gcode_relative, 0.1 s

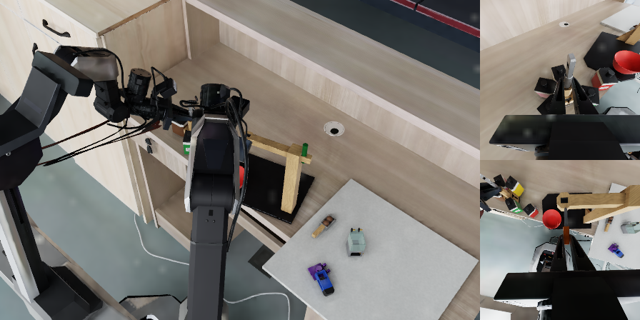R 413 -50 248, 56 14 -82, 25 -97 0, 9. L 532 224 99, 69 -62 -37, -67 -74 0, 12. Camera -151 -547 1073, 50 43 -75, 65 -76 0

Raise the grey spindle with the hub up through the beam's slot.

T1 G91 G1 X0.0 Y0.0 Z0.0 A0.0 B0.0 C0.0 S0.0
T2 G91 G1 X0.1 Y-0.1 Z13.7 A0.0 B0.0 C0.0 S0.0
